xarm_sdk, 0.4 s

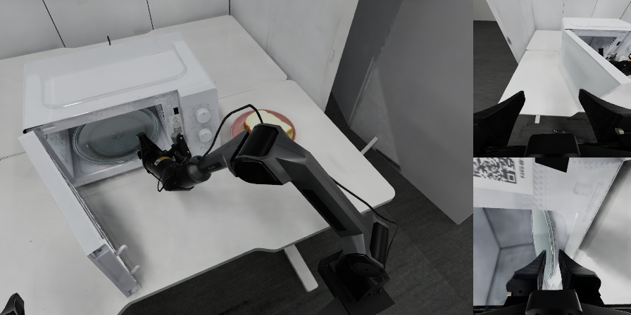R 506 35 66, 87 27 -41, -38 -14 -91, 23. L 109 312 266, 86 5 -51, 7 -100 2, 100. Camera -112 21 727, 58 -26 -77, -40 -92 0
right.set_servo_cartesian([505.5, 34.9, 66.0, -114.1, -1.2, -72.5])
right.set_gripper_position(192)
left.set_servo_cartesian([108.5, 311.8, 265.8, 177.8, -59.6, 6.0])
left.set_gripper_position(850)

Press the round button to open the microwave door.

right.set_servo_cartesian([521.3, 35.8, 66.0, -113.8, -1.3, -72.8])
right.set_gripper_position(191)
left.set_servo_cartesian([108.5, 311.8, 265.9, 177.8, -59.6, 6.0])
